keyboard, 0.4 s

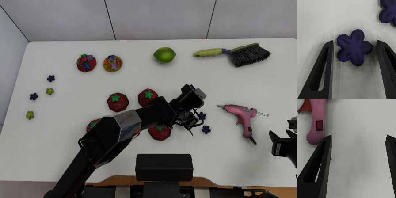R 366 731 211, -1 67 74, 100 0 1, 49. L 102 832 317, 38 87 32, 64 0 -77, 40. Camera 846, -5 91 42, 100 5 0

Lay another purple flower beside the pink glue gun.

L> a27 r35 w8 q4
